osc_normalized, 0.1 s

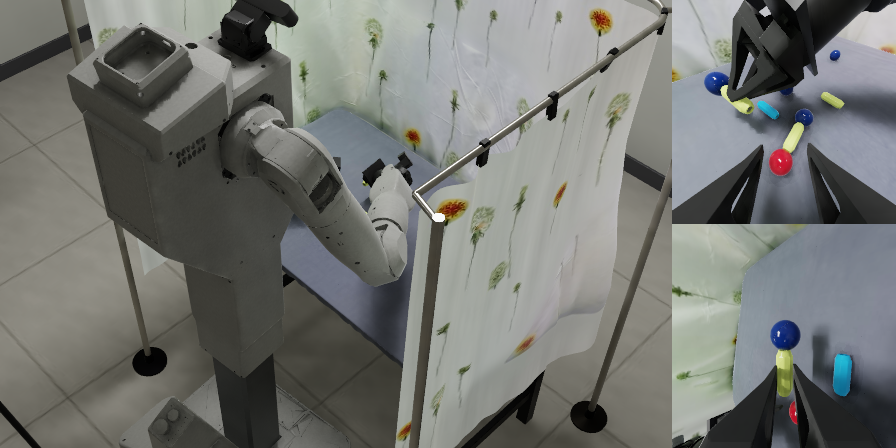R 609 64 81, 36 68 -64, 7 -70 -71, 18. L 518 81 62, 54 -67 -51, -76 -65 5, 51. Base. Head 0 57. Camera -998 -1181 1989, 53 45 -72, 65 -76 0

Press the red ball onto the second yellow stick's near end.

[0.000, 0.000, 0.000, 0.000, 0.000, 0.000, 0.92, 0.005, 0.023, -0.018, -0.004, -0.029, -0.027, -0.15, 0.000, 0.000, 0.000, 0.000, 0.000]
